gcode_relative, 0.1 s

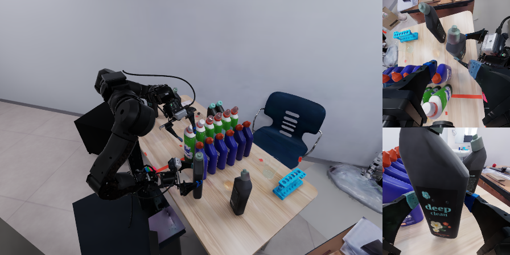R 185 -234 158, 93 -37 -2, -37 -93 1, 75. L 188 -152 302, 13 -71 -70, -97 7 -25, 55. Camera -120 -639 784, 44 66 -60, 83 -55 0

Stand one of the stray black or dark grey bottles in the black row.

T1 G91 G1 X0.5 Y4.2 Z0.3 A0.0 B0.0 C0.0 S35.1
T2 G91 G1 X0.0 Y0.0 Z0.0 A0.0 B0.0 C0.0 S56.2
